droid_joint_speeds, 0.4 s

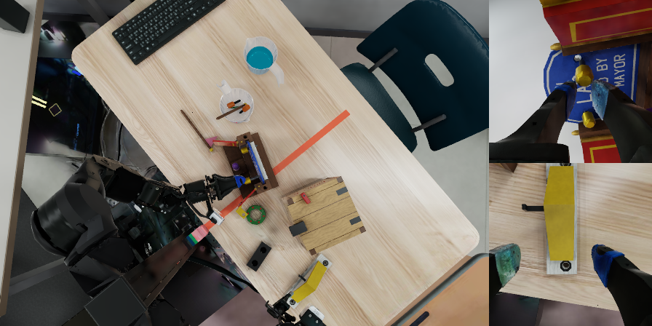R joints -40 34 20 95 33 23 -28, 178 -307 90, 56 11 -82, 18 -98 0, 62. L joints -5 -24 73 61 82 41 44, 260 39 97, 92 -39 -5, 2 18 -98, 14. Camera 251 21 1074, 4 5 -100, 78 -62 0

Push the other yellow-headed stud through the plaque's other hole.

[0.00, 0.00, 0.00, 0.00, 0.00, 0.00, 0.00, 0.33, -0.03, 0.03, 0.00, -0.03, -0.03, -0.01, -0.03, 1.00]
